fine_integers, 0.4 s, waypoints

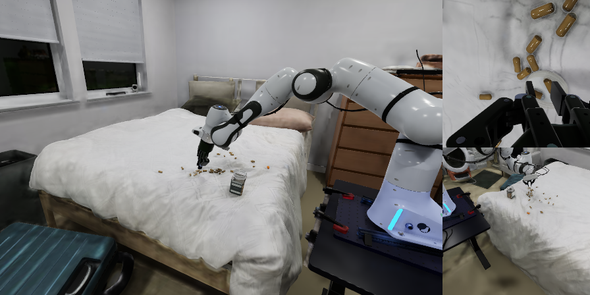R 821 -44 68, 35 -2 -94, -75 59 -29, 25. Camera 172 800 564, 49 -80 -35, -84 -53 4
82139,-4429,6763,-12689,25238,-2551,2475

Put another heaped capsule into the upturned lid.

82657,-6156,6609,-20112,22244,-3839,2496
